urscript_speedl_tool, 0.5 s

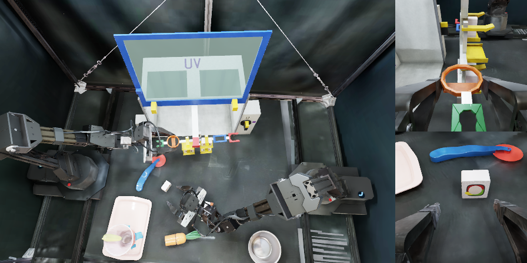R -87 969 136, -79 35 50, 54 0 84, 61. L -85 841 313, 96 26 8, 7 3 -100, 45. Camera 1000, 1 92 39, 100 -1 0

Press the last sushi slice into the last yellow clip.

speedl(in_tool([0.000, 0.001, 0.000, 0.00, 0.00, 0.00]), a=5) # right
rq_move(0) # right
speedl(in_tool([0.000, -0.001, 0.000, 0.00, 0.00, 0.00]), a=5) # left
rq_move(255) # left
